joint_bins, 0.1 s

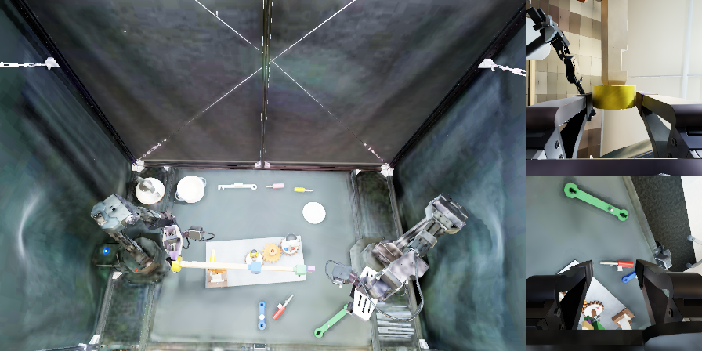R joints 41 -31 20 -1 82 71, -173 -273 276, -20 24 -95, -84 46 29, 44. L joints 48 5 71 -77 121 58, -61 284 245, -80 -38 46, 51 -5 86, 45. Camera -232 12 1256, 45 -1 -90, 1 -100 2

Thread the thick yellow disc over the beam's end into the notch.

128 128 128 128 128 128 185 126 129 127 127 128 128 157
